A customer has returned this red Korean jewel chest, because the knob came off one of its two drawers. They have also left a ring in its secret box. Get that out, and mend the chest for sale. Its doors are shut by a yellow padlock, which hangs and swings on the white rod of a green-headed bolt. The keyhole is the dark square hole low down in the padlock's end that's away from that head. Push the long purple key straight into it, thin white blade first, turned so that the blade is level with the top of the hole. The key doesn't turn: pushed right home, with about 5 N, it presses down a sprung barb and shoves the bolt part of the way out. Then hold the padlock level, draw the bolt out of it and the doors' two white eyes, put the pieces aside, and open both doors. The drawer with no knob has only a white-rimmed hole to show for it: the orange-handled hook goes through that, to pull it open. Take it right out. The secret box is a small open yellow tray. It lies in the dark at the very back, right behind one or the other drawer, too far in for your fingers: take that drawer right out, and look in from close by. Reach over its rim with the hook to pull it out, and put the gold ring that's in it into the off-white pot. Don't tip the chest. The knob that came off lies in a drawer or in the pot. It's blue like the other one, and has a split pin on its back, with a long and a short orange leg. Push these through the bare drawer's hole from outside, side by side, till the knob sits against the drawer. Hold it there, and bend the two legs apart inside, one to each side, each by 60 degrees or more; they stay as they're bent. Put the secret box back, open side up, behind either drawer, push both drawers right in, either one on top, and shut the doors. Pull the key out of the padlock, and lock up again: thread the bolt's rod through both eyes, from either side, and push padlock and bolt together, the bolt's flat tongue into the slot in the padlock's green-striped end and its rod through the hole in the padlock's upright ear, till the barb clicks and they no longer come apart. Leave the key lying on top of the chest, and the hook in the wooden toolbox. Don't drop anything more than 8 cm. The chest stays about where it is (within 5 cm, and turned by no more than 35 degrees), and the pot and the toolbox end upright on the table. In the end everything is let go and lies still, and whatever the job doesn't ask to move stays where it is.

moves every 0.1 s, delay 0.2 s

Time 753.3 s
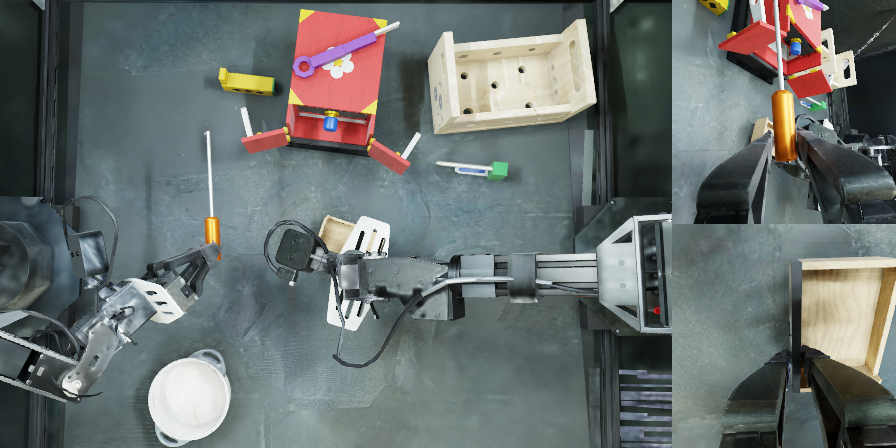C586 R499725243489599503536502593006 L462687254561546564557418504017

R481496467501519501495
R482496468501518502495
R484496471501515502495
R487497478501511502495
R490501482501508501495
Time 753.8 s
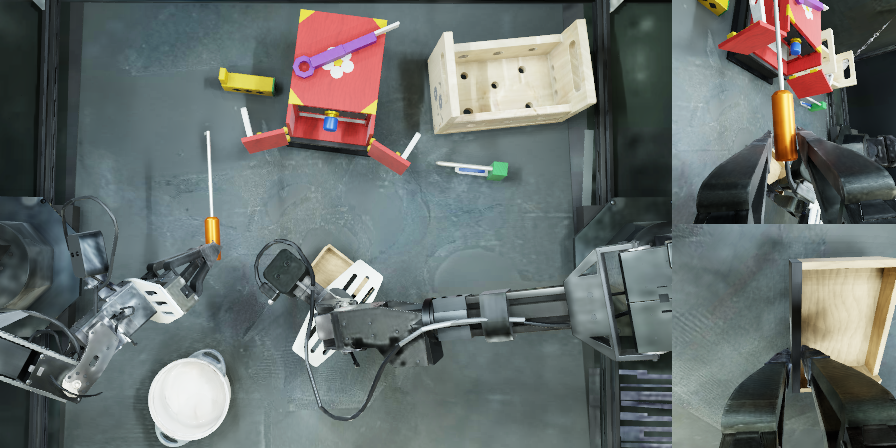C586 R492725232490599506564501577006 L462687254561546564557418504017

R491502486500506501495
R492503488500505501495
R493501489500503502495
R495502491
R495502492
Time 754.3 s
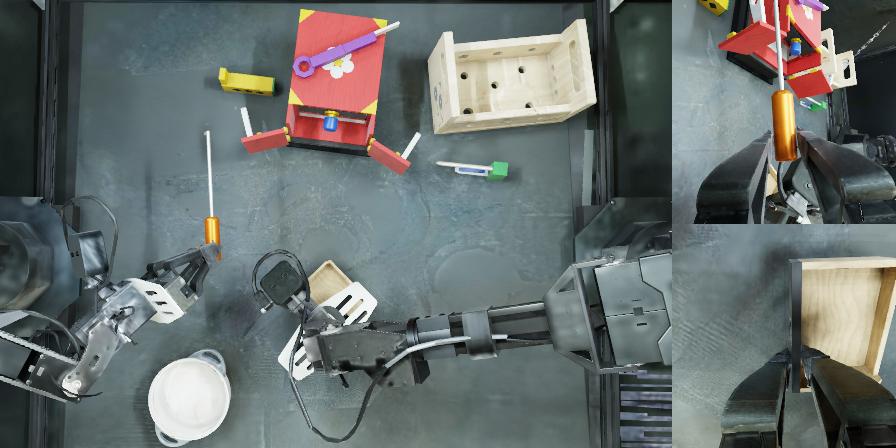C586 R489727228492599508574501568006 L462687254561546564557418504017

R495504493
R496505494501500501495
R496502494
R496500494
R496499494
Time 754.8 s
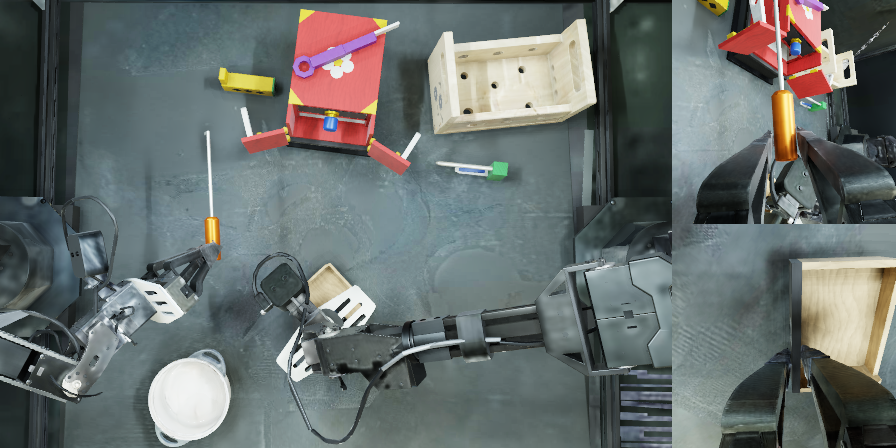C586 R489729227492599508574501567006 L462687254561546564557418504017

R497499495
R498499495
R498499495
R498499495
R499500496
R499500497
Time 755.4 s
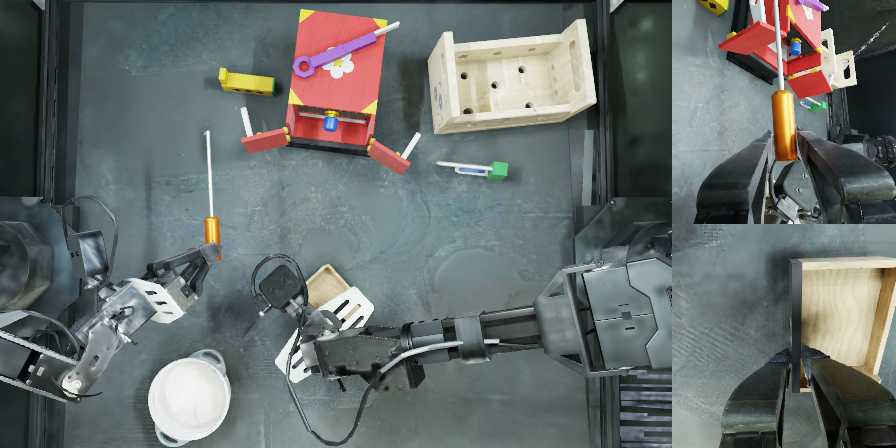C586 R488729227491599508574501567006 L462687254561546564557418504017

R499500496
R500499497
hold
hold
hold
